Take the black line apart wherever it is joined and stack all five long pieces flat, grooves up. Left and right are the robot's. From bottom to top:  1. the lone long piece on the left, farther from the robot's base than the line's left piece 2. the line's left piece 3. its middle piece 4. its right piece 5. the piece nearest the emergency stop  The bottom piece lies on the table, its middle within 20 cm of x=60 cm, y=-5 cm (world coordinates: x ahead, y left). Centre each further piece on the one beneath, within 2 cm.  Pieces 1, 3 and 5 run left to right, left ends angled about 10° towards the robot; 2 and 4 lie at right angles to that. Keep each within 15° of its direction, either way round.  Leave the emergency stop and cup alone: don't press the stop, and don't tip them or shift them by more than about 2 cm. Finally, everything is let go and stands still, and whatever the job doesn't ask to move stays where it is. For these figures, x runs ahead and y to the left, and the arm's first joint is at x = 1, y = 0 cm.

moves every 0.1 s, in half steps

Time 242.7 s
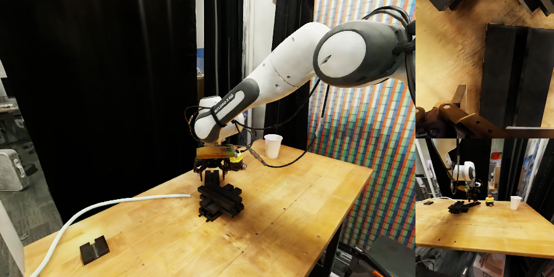C520 R502619431500600499400500498083e574501352

R493488502502512499500
R494480500502508499500
R496478501502508499500
R496480499502506499500
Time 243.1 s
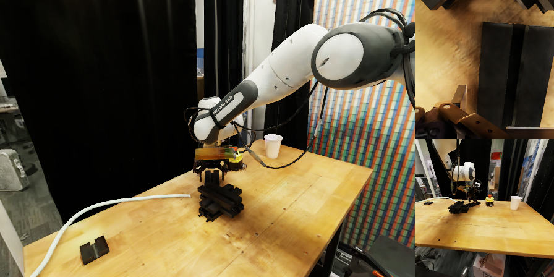C520 R501619432500600499400500499083e573502352

R498480499501506498500
R499482498
R501486496
R506488493
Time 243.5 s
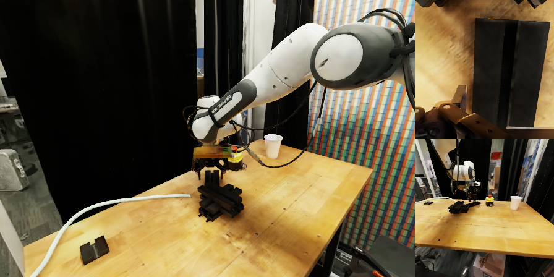C520 R500618433500600501400500502083e573502351

R508492492
R508494494
R505496495
R503498495
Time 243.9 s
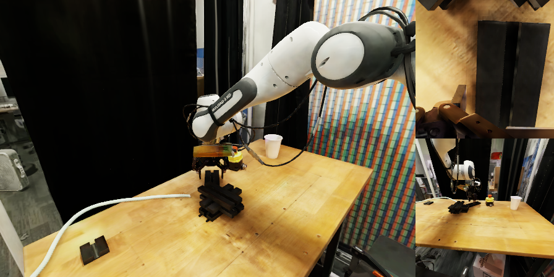C520 R501617432501600500400501502083e573501351

R503500497
R501500496
hold
hold
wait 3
